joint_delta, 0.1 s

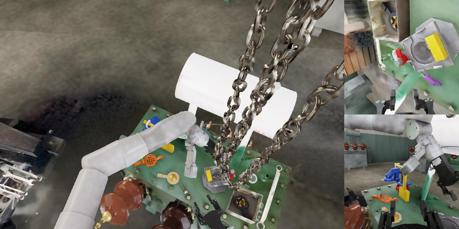R joints 26 58 -78 -113 35 -28 -12, 360 -23 193, 59 80 6, 80 -60 9, 46. L joints -81 17 89 -48 26 -52 -28, 575 -25 157, 13 -66 -74, 2 75 -66, 33. Camera 149 0 1107, 47 22 -86, 43 -90 0

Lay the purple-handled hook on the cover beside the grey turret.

R500499499500499502500499 L515505475490216677271501
